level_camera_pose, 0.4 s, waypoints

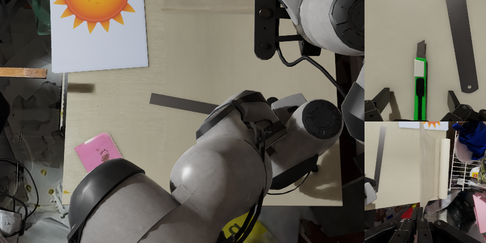R 188 872 382, 1 91 42, 0 -42 91, 3. L 229 1301 226, 0 100 0, 43 0 90, 88. Camera 1309, 0 97 23, 100 0 0
R547718345501591542500458591003 L557825307500600500543500590088

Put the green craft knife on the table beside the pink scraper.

R546718346500591542500458591000 L558824307500600500543500590034
